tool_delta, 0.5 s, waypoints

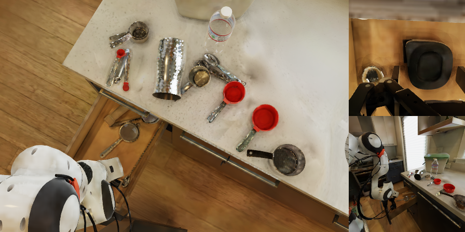R -239 1174 8, 0 100 0, -90 0 44, 71. Camera 884, 1 98 19, 100 -1 0

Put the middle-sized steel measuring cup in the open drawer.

R476477311500500494501
